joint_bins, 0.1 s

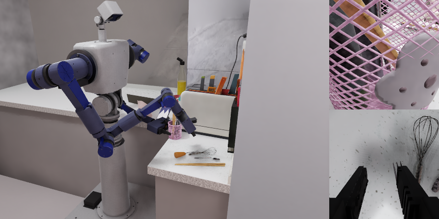R joints -74 108 67 -103 2 94 -11, 489 14 107, 37 40 -84, 61 -79 -10, 23. L joints 122 107 -63 -97 8 -12 19, 344 145 37, 94 -34 -8, -34 -94 1, 81. Camera 756 -1148 670, -32 88 -34, 94 34 0

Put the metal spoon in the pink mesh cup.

145 135 139 153 114 136 141 71 128 128 128 128 128 128 128 230
